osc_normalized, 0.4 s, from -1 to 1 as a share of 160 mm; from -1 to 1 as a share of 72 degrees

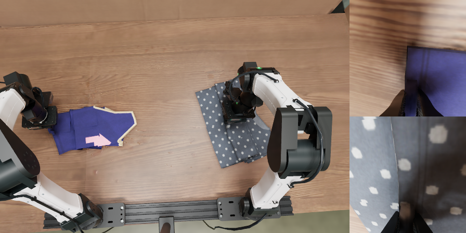R 293 -217 29, -20 25 -95, 5 -96 -26, 12. L 312 425 23, -4 12 -99, 10 -99 -13, 12. Camera 68 -11 828, 30 -2 -95, -5 -100 0

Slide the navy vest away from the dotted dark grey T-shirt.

[0.000, 0.000, 0.000, 0.000, 0.000, 0.000, 1.00, -0.001, 0.000, 0.012, 0.002, -0.007, 0.001, 1.00]
